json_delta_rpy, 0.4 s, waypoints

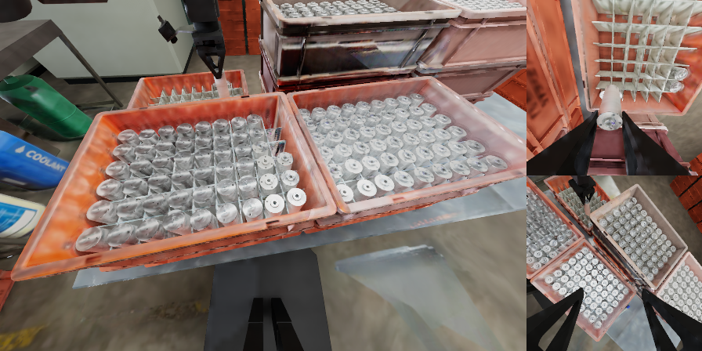R 532 -253 527, 45 33 -83, 81 -55 22, 84. L 691 155 224, -1 0 -100, 98 18 -1, 34. Base. Camera 218 25 444, 50 0 -87, 0 -100 0

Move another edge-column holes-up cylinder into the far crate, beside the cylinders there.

{"right": {"position": {"x": 0.0, "y": -0.1, "z": -0.1}, "rotation": {"roll": 0.0, "pitch": 0.1, "yaw": -0.1}}, "left": {"position": {"x": 2.2, "y": 0.4, "z": -29.6}, "rotation": {"roll": 0.9, "pitch": -0.3, "yaw": 0.1}, "grip": 0.18}, "base": {"forward": -0.1, "left": -0.1, "turn_left": 0.0}}
